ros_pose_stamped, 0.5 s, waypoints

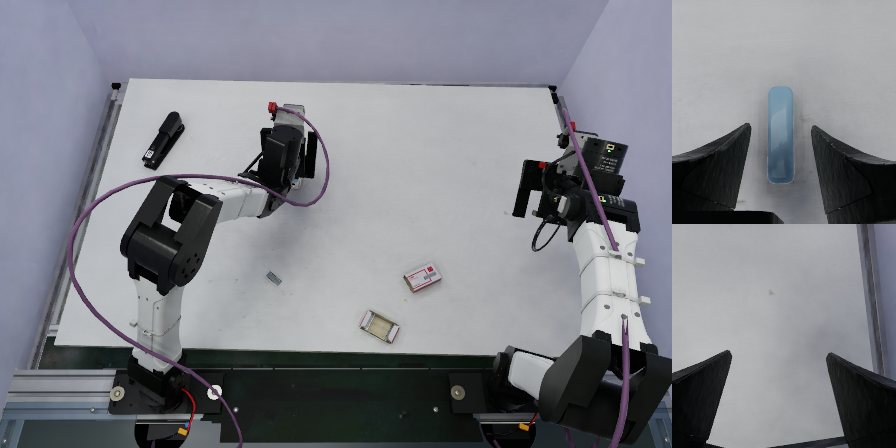R 301 -386 178, 67 -13 -73, -19 -98 0, 94. L 504 94 69, 90 -12 -42, -13 -99 1, 59. Camera -175 12 948, 49 -1 -87, 0 -100 1
right_pose: {position: {x: 0.3008, y: -0.3858, z: 0.1777}, orientation: {x: 0.925, y: -0.088, z: 0.368, w: 0.034}}
right_gripper: {position: 0.0944}
left_pose: {position: {x: 0.5043, y: 0.0938, z: 0.0688}, orientation: {x: 0.841, y: -0.051, z: 0.537, w: 0.038}}
left_gripper: {position: 0.0592}

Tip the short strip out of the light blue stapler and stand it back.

left_pose: {position: {x: 0.4998, y: 0.0955, z: 0.0366}, orientation: {x: 0.853, y: -0.051, z: 0.519, w: 0.027}}
left_gripper: {position: 0.0585}
